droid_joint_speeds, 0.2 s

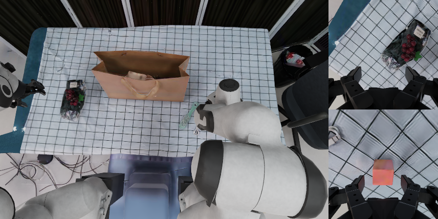R joints 23 11 -34 -152 -14 149 -82, 351 -362 49, -24 -19 -95, 61 -79 0, 64. L joints 23 -10 8 -143 2 133 -55, 389 482 220, 0 0 -100, 64 -77 0, 78. Camera 153 -82 1026, 26 1 -97, 4 -100 0

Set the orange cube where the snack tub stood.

[-0.03, 0.08, 0.02, -0.01, 0.07, 0.06, 0.01, 0.25, 0.00, 0.00, 0.00, 0.00, 0.00, 0.00, 0.00, 0.08]
